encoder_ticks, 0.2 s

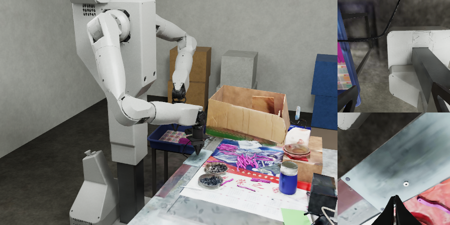R joints -34 -33 76 93 45 -14 74, 422 -48 50, 1 0 -100, 68 74 0, 2. L joints 43 61 -105 -121 120 11 -59, 224 201 72, -2 0 -100, -1 -100 0, 89. Torso joints -159. Base. Camera 882 -1674 888, -34 88 -34, 93 36 0
1662,1669,2917,3109,2560,1894,2886,2,2542,2746,854,674,3414,2168,1372,89,-159,0,0,2048

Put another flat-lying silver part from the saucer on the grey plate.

1668,1669,2926,3108,2570,1896,2878,0,2542,2746,854,674,3414,2168,1372,89,-159,0,0,2048
